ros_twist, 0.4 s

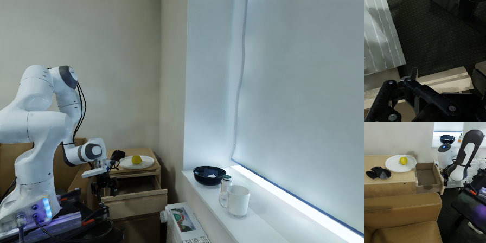R 340 113 136, -4 -36 -93, -56 78 -27, 85. Camera -207 -846 709, 78 61 -13, 62 -79 0

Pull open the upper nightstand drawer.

twist: {linear: {x: -0.086, y: 0.068, z: 0.002}, angular: {x: 0.00, y: 0.00, z: -0.01}}
gripper: {position: 0.085}
